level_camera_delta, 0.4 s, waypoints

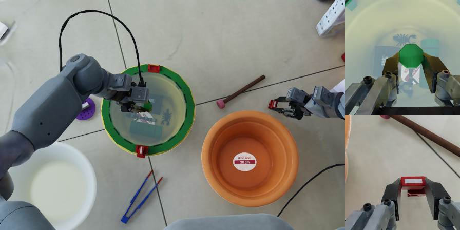R 338 1379 366, -60 77 20, 32 0 95, 29. L -78 1294 338, 50 86 -6, -13 0 -99, 26. Camera 1433, 0 97 23, 100 0 0

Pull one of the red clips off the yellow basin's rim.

R499520501500500500471 L500500500500500500474
